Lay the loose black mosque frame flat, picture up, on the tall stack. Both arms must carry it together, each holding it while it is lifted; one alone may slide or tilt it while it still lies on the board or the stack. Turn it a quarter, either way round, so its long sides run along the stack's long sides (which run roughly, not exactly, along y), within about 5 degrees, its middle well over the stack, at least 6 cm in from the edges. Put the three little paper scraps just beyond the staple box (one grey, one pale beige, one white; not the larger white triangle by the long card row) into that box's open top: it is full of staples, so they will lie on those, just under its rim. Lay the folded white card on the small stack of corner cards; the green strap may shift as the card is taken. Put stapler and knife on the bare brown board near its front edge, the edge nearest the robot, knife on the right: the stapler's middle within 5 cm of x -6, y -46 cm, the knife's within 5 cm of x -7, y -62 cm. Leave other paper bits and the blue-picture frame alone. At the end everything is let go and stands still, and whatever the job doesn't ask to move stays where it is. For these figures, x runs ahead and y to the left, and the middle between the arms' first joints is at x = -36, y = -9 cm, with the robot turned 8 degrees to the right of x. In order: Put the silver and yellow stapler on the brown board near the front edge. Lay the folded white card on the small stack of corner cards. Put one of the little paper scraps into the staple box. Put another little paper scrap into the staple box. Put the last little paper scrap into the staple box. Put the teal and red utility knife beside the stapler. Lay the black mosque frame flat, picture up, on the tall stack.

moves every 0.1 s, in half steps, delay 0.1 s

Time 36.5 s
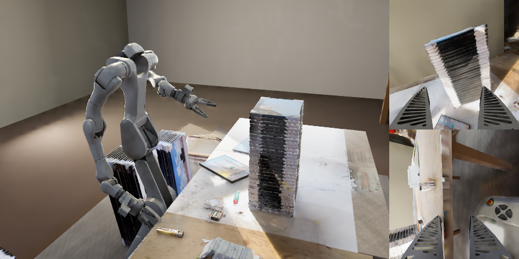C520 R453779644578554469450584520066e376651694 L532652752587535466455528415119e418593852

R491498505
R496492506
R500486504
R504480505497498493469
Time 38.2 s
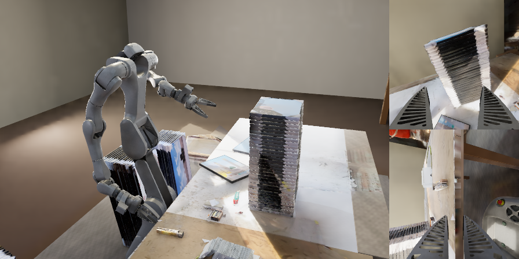C520 R453772644584544468459590516034e376652693 L532652752587535466455528415119e418593852

R504500500
R506502500
R506502500
R504502500
R503502501501500502465
R501502502501500502465
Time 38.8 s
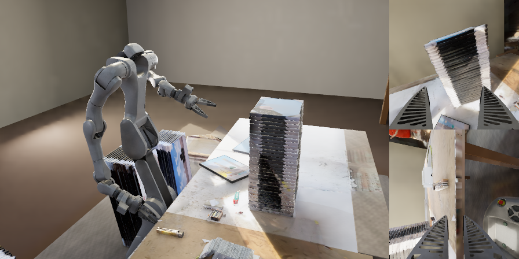C520 R454772643584544468459590515025e377652693 L532652752587535466455528415119e418593852

R499500503500500500484
R496502501
hold
hold
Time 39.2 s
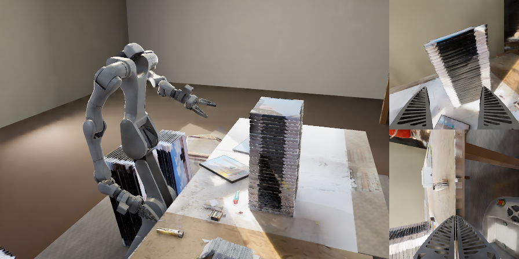C520 R454772643584544468459590516002e376652694 L532652752587535466455528415119e418593852

R498488501
R496476501
R500452506501498502498
R505434509
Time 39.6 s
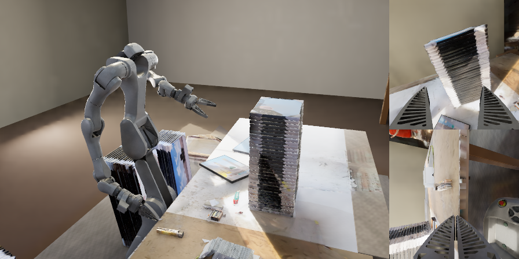C520 R455768643584544468458590514002e373650696 L532652752587535466455528415119e418593852

R538446509503494509498
R567472509506490515498
R605478506504486518498
R622484506504484522498
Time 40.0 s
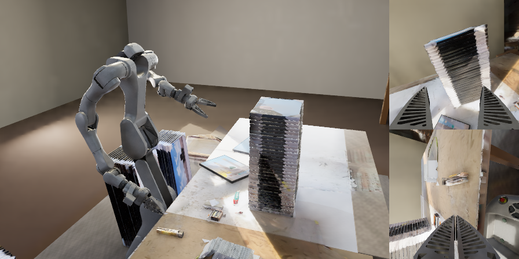C520 R464761644581553474449585514002e365644701 L532652752587535466455528415119e418593852

R636478503503482520498e529526474
R640476499503482520498e546536464
R639476495503482520498
R646474497505482519498
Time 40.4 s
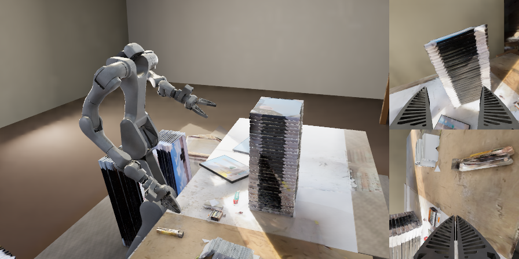C520 R487761646571569485432573509002e372649697 L532652752587535466455528415119e418593852

R649474498505482519498
R651470499504482518498
R637474500504484516498
R625474498503486514498
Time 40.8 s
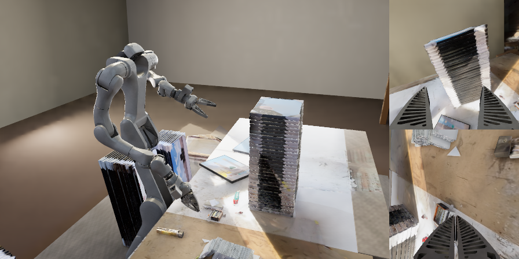C520 R512759647559580496420560502002e393656688 L532652752587535466455528415119e418593852

R598496500503490507498
R577514501503494503498
R543524501
R526518497
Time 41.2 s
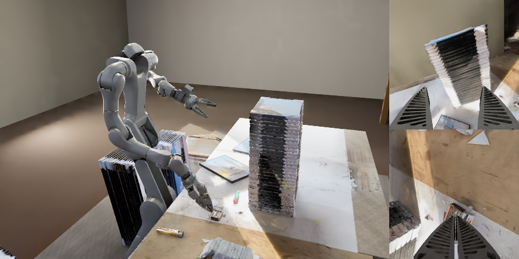C520 R528761647554584501416554499002e411658682 L532652752587535466455528415119e418593852

R512510498
R506500498
R506496498
R506496498
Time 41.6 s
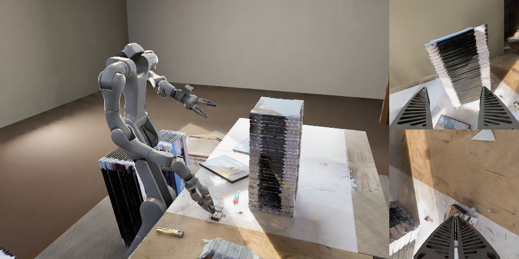C520 R530763647554584501416554499002e414657680 L532652752587535466455528415119e418593852

R504496499
R504498499
R504498499
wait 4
R500496500500500500520
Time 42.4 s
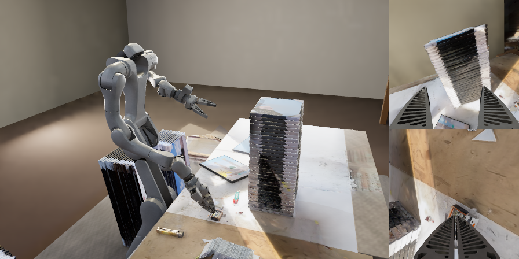C520 R530762647554584501416554499002e414657680 L532652752587535466455528415119e418593852

R498494501500500500520
R496490501500500500515
R493490503
R489484504
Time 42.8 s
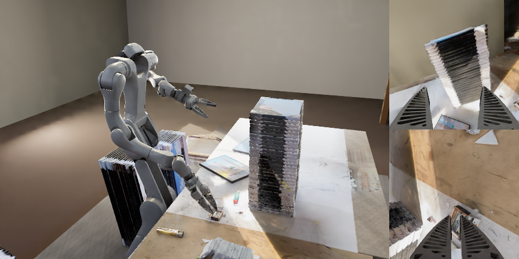C520 R531760646555584500416555498020e414657680 L532652752587535466455528415119e418593852

R488476507
R489472506496492500500
R493472503489484498500
R498476501474464499505
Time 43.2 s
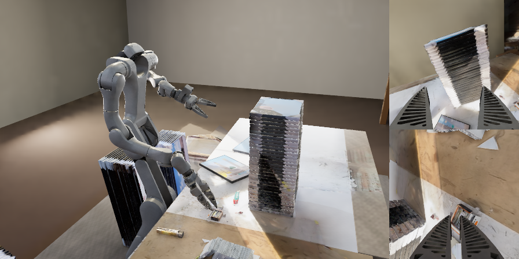C520 R530755646555583500417555494020e411658680 L532652752587535466455528415119e418593852

R503480497461450498505
R512488487454440496509
R517498483452436497508
R519502476452436497510
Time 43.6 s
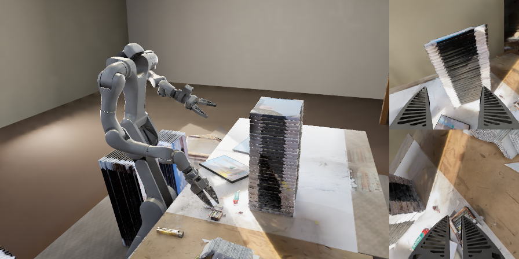C520 R532752647558582498429549450028e406659671 L532652752587535466455528415119e418593852

R519502476451438495507
R520502473451438495510
R521502475452438497508
R529526468454442496517
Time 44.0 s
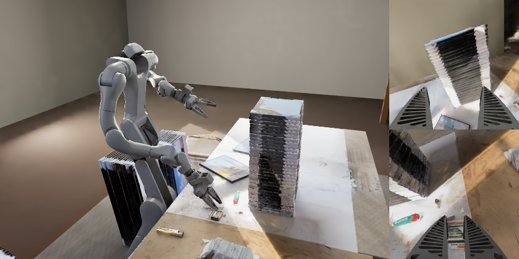C520 R537753646562579499464526410039e407657657 L532652752587535466455528415119e418593852

R535550468456446495514
R531542469469464497512
R527524475483480496507
R517510487492492496500
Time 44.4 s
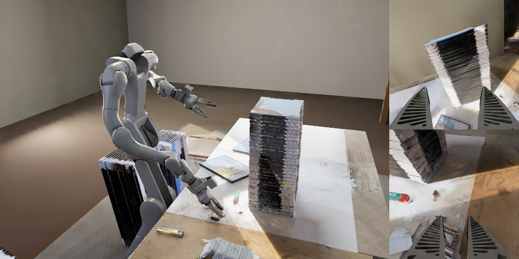C520 R541762642564577499497502400057e412655650 L532652752587535466455528415119e418593852

R507502495
R504498500
hold
hold
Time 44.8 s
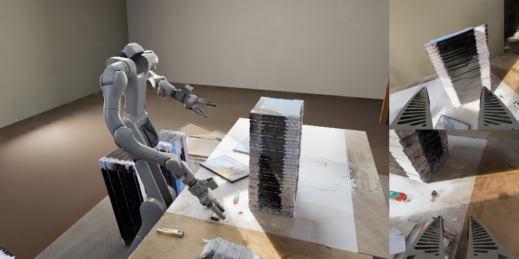C520 R543762641564577499499500400058e414654650 L532652752587535466455528415119e418593852

R508504499500500500460
R517508500500500500460
R524516502500500500460
R525522504500500500485
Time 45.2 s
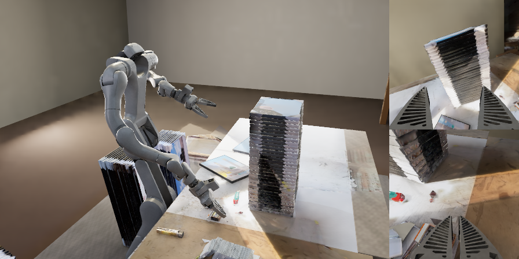C520 R544764641564577499499499400008e417654651 L532652752587535466455528415119e418593852

R521520505
R517516504
R510512503
R505510502
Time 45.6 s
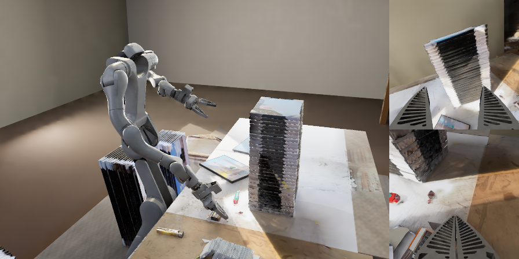C520 R548768641564577499499499400000e423654654 L532652752587535466455528415119e418593852

R501510504
R501510504
R499508503
R496506501
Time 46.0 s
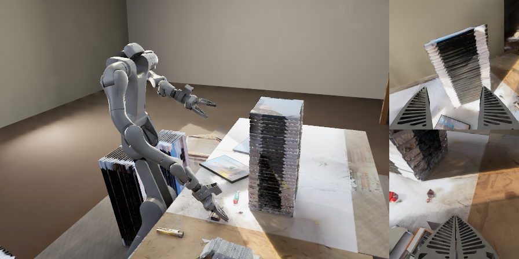C520 R548770641564577499499499400000e425654656 L532652752587535466455528415119e418593852

R496504501
R497504503
R497504503
R497504503
